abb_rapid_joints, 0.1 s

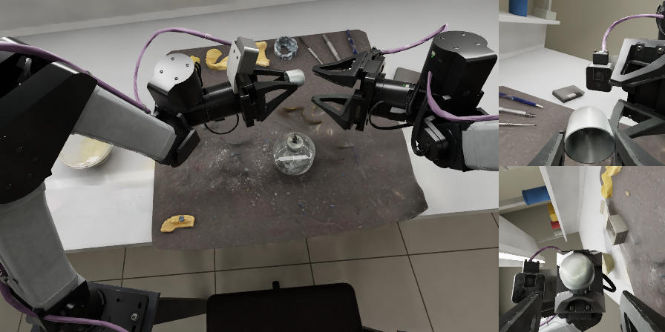R joints 18 109 51 40 -51 87, 395 -41 158, 32 93 -19, -24 -11 -96, 54. L joints -23 119 48 72 42 -15, 402 18 151, 42 -91 0, -88 -41 26, 33. Camera 58 4 556, 40 12 -91, 14 -99 -7
T_ROB_R: MoveAbsJ [18.4,108.8,51.4,39.7,-51.2,86.7], vmax, fine, tool0;
T_ROB_R: g_MoveTo 54.0;
T_ROB_L: MoveAbsJ [-23.1,119.5,48.1,71.5,42.3,-15.0], vmax, fine, tool0;
T_ROB_L: g_MoveTo 33.1;

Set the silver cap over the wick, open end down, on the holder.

T_ROB_R: MoveAbsJ [18.7,109.2,52.1,39.6,-51.1,86.8], vmax, fine, tool0;
T_ROB_R: g_MoveTo 53.6;
T_ROB_L: MoveAbsJ [-23.1,119.5,47.9,71.3,42.4,-15.0], vmax, fine, tool0;
T_ROB_L: g_MoveTo 30.1;
